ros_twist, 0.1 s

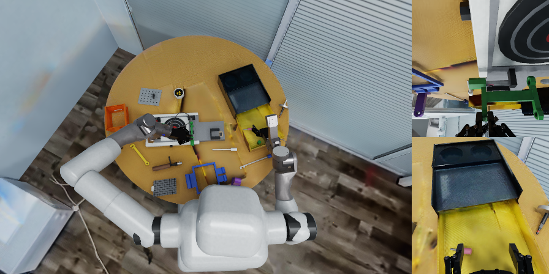R 461 -236 97, 79 11 -61, 15 -99 1, 70. L 407 117 100, 1 -70 -72, 100 2 0, 8. Camera 38 52 1227, 31 -1 -95, -2 -100 0

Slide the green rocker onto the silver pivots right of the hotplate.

right_twist: {linear: {x: 0.000, y: 0.000, z: 0.000}, angular: {x: 0.00, y: 0.00, z: 0.00}}
right_gripper: {position: 0.070}
left_twist: {linear: {x: 0.030, y: -0.001, z: 0.000}, angular: {x: 0.00, y: 0.00, z: 0.00}}
left_gripper: {position: 0.000}
